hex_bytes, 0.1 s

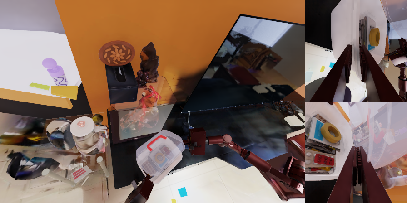R 282 706 288, -97 25 -7, -25 -80 54, 1. L 107 770 109, 43 57 70, 45 -81 38, 10. Camera 865, 14 76 64, 98 -18 0

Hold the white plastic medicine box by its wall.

81188A81A7F67A77D3FBF8008008008018007F8F6B
